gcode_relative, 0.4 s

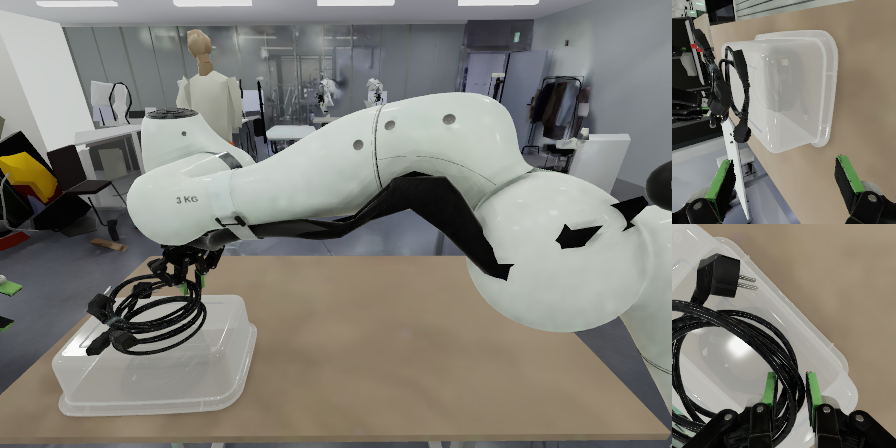R 423 261 165, 17 19 -97, 74 -67 0, 24. L 362 568 152, 5 -87 -50, -3 50 -87, 83. Camera -92 -30 535, 91 0 -41, 0 -100 0

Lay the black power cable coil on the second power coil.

T1 G91 G1 X-0.2 Y-0.5 Z-5.5 A0.1 B0.4 C0.0 S51.2
T2 G91 G1 X0.0 Y0.0 Z0.0 A0.0 B0.0 C0.0 S82.9
